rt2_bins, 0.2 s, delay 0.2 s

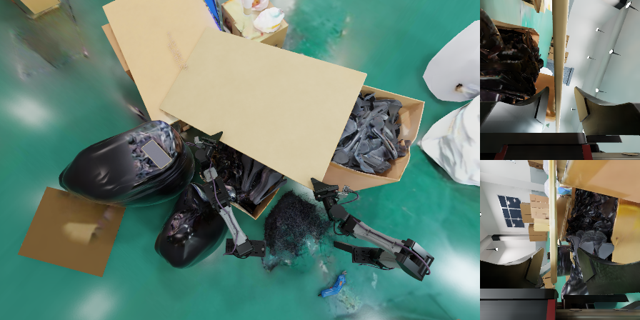R 340 18 623, 94 25 -21, -15 -26 -95, 74. L 599 498 492, 94 -33 -6, 15 26 95, 55. Camera 172 360 1719, 23 2 -97, 6 -100 -1

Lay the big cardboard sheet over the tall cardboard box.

0 128 128 128 128 128 128 39 128 128 128 128 128 128 98
